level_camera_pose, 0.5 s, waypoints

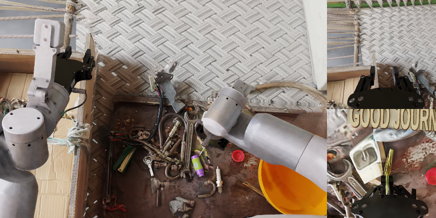R 120 976 225, 0 100 -1, 83 0 -56, 5. L -176 702 343, 13 54 83, 99 1 -15, 33. Camera 988, 0 95 31, 100 0 0
R530744306500600499583500444005 L456676336513554583599501485033

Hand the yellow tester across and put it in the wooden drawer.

R529729305491600502586509449000 L467679330528568567596481480033
